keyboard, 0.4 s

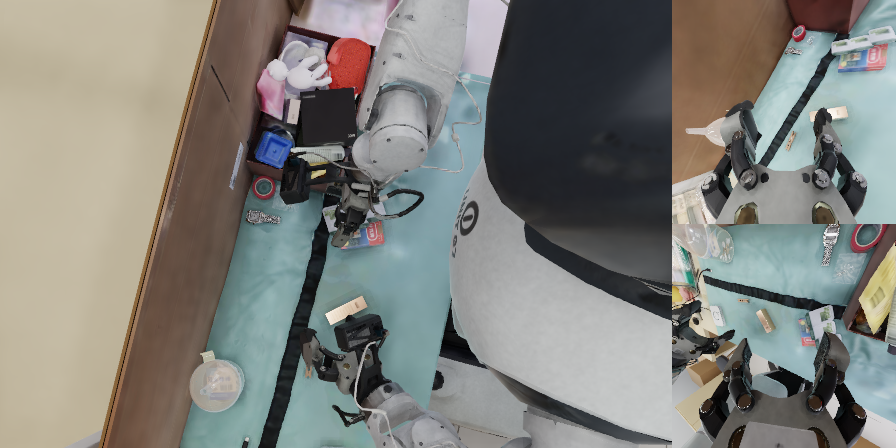R 3 973 161, -34 86 -37, 5 41 91, 92. L -16 995 -21, -54 51 67, 84 44 33, 76. Camera 1148, 0 99 16, 100 0 0

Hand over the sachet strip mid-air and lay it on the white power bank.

R> d13 f5 s5 i1 q7 j9 L> d6 f13 w29 k5 e11 j12 x12
